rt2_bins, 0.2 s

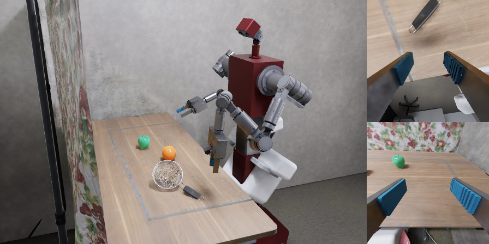R 282 -395 126, 92 -1 -38, 0 -100 3, 74. L 400 375 134, 6 -7 -100, -19 -98 5, 51. Camera 996 1615 844, -32 -88 -34, -94 34 0

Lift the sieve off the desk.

0 128 128 128 128 128 128 0 150 120 123 122 114 84 80
